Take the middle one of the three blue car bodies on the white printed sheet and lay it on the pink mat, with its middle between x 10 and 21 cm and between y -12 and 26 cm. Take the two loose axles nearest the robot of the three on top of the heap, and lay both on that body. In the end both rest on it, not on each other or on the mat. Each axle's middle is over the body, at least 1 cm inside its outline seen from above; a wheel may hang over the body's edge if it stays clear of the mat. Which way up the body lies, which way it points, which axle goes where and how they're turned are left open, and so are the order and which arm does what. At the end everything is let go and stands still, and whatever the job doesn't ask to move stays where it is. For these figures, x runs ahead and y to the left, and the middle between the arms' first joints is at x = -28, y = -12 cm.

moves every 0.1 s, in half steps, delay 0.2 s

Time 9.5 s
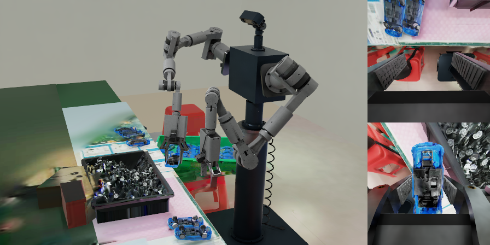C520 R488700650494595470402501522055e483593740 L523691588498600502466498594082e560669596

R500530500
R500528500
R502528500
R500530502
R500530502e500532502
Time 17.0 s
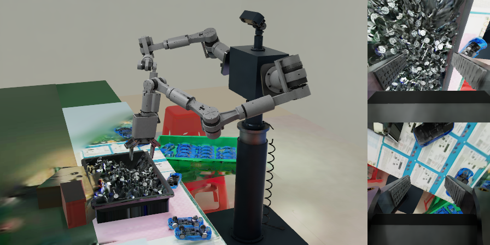C520 R454695733488599488430500571067e449609814 L450691639486599503592512537082e524628602

L487496497e497490503
hold
hold
hold
hold
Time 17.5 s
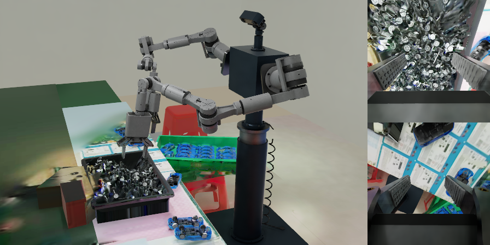C520 R454695733488599488430500571067e449609814 L445690638484599502593515533082e522623604

L507508505502510500460
L514518509502522498460
L510514506502514498464
L509514504500512498484
L512520508500522498500
L512524508501524496506
L512522506501524496500
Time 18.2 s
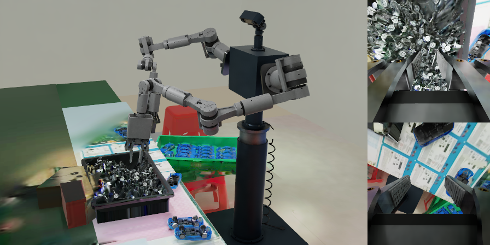C520 R454695733488599488430500571067e449609814 L448693640486599505598514516035e523625603

L509522504502524498500
L507522505502524498500
L502522502500514498500
L500524500
L502520500
